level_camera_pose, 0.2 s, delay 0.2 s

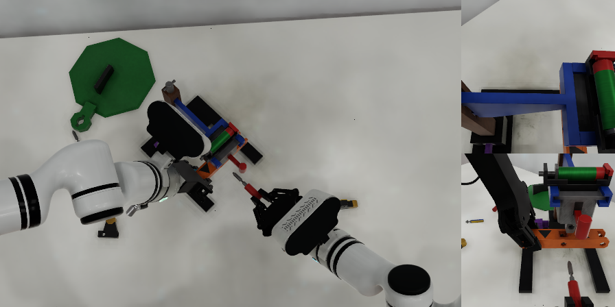R 52 948 210, -52 66 54, 71 -2 70, 11. L -54 939 245, 25 94 25, 70 0 -71, 23. Camera 1038, 0 96 29, 100 0 0
R513737302448566554571498570011 L487735311525594525570500429023

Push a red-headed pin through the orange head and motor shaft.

R512732303447564555571498570000 L488735313524594526571502429000
